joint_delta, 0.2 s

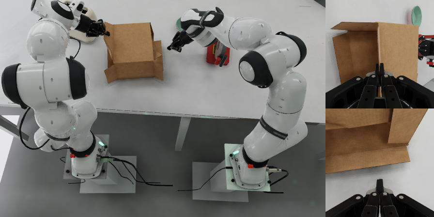R joints 27 22 4 -113 58 143 -103, 534 21 42, -1 64 -77, 100 -2 -2, 0. L joints 41 -18 -34 -138 -60 114 34, 495 332 174, 23 -65 -72, 5 -73 68, 4. Camera -313 19 1129, 41 2 -91, 6 -100 1

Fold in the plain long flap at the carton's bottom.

R499496514477535533473501 L500503499500500504503497
